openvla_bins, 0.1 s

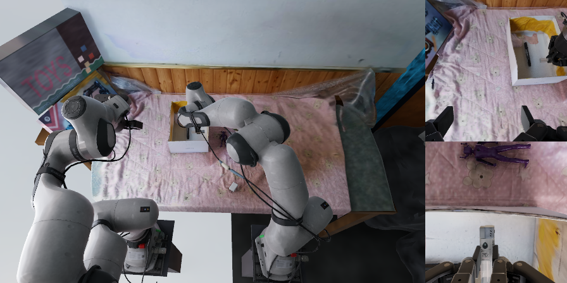R -84 -62 1315, 1 55 83, 5 83 -55, 19. L -350 -58 942, 5 9 99, 100 2 -5, 89. Camera 1157, 1 -55 -84

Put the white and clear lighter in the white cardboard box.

128 133 135 128 128 128 0 128 128 128 128 128 128 255
